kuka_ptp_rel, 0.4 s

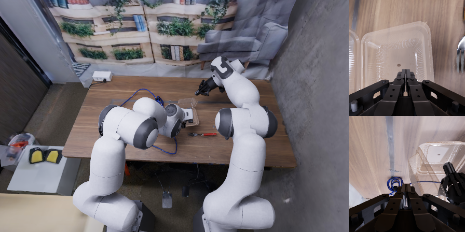R joints -4 42 1 -79 45 108 13, 714 -141 172, -4 68 -73, -99 -12 -7, 1. L joints -21 33 -8 -125 -6 185 20, 573 -64 42, 37 -26 -89, -93 -12 -35, 1. Camera -92 -20 1096, 55 2 -83, 4 -100 -1

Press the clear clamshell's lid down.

R: PTP_REL {A1 4.93, A2 -3.09, A3 -0.91, A4 -4.41, A5 -3.22, A6 5.49, A7 3.32}
R: GRIP(0.0)
L: PTP_REL {A1 19.10, A2 -8.72, A3 -16.43, A4 -8.77, A5 -0.63, A6 -1.33, A7 3.78}
L: GRIP(0.4)
